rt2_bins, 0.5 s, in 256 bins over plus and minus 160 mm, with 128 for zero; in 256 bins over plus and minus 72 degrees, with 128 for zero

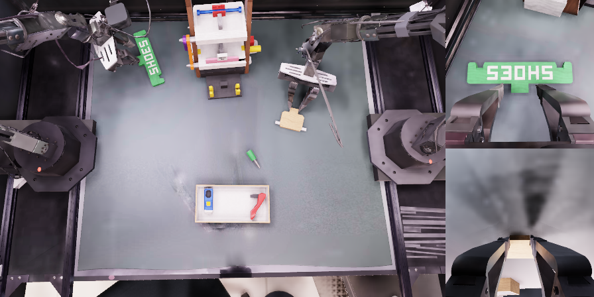R 126 -185 14, -48 14 -86, -28 -96 0, 23. L 280 272 56, 18 -49 -85, -94 -35 0, 42. Camera -160 30 802, 21 0 -98, -2 -100 0

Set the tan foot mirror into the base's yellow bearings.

0 127 127 159 123 119 127 255 128 128 128 128 128 128 54
